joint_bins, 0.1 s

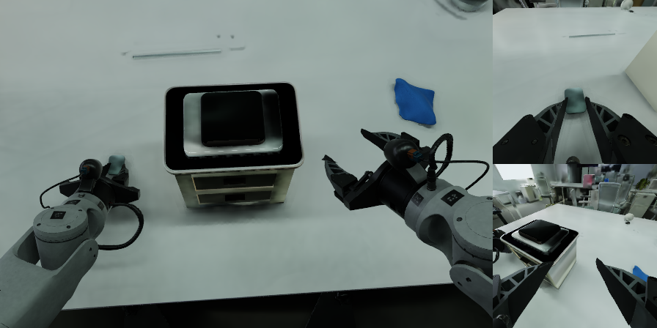R joints -59 -15 47 -123 79 29 -14, 491 -174 257, 74 40 -53, 48 -88 1, 79. L joints 63 -44 -38 -81 -66 20 20, 567 249 26, 75 -10 -65, -13 -99 0, 34. Camera 216 10 879, 38 -4 -93, -5 -100 2

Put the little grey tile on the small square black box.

128 128 128 128 128 128 128 249 127 131 124 115 121 137 138 76
